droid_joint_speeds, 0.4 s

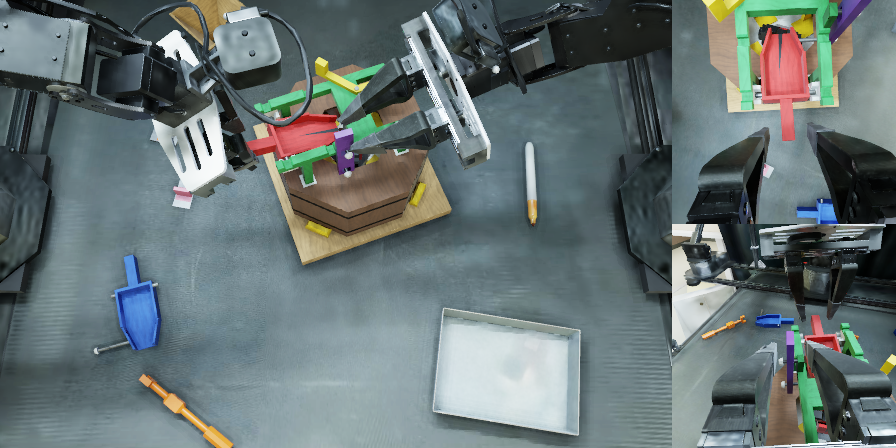R joints -23 -6 44 114 45 -132, 24 -24 216, -33 92 -22, 94 34 0, 25. L joints 0 -11 27 13 47 -28, 32 94 175, 16 -44 -88, -94 -35 0, 34. Camera -247 -8 722, 33 1 -94, 0 -100 0

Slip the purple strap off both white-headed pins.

[0.01, 0.02, -0.01, 0.02, 0.00, -0.02, 0.64, 0.00, 0.06, 0.02, 0.01, -0.07, -0.02, 0.45]
